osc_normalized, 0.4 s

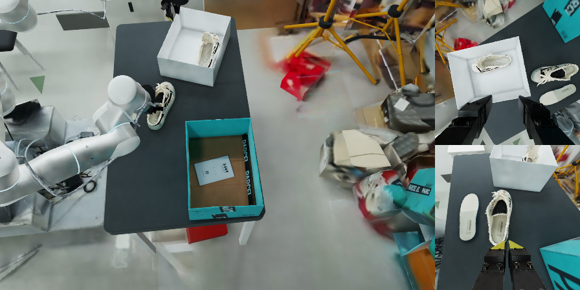R 710 -108 170, 10 37 -92, 98 -22 2, 2. L 822 293 337, 3 5 -100, -51 -86 -6, 45. Camera 937 -920 1392, 3 46 -89, 100 -7 0

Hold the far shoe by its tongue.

[-0.207, -0.316, -0.279, 0.307, -0.081, -0.009, 0.96, 0.000, 0.000, 0.000, 0.000, 0.000, 0.000, -0.06]
